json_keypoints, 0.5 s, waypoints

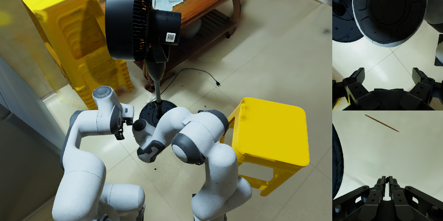R 329 137 27, 0 1 -100, -98 18 0, 7. L 325 223 309, -1 -3 -100, -100 -4 1, 85. Camera -106 -16 1243, 50 2 -86, 0 -100 -2
{"right": {"points": [329.4, 135.7, 147.1, 342.3, 134.3, 27.0, 315.9, 139.2, 27.1]}, "left": {"points": [326.2, 226.7, 428.8, 272.6, 221.5, 309.4, 377.4, 225.5, 308.3]}}

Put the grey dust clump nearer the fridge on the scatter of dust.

{"right": {"points": [330.0, 116.5, 180.9, 339.6, 114.9, 60.9, 319.9, 118.4, 60.9]}}
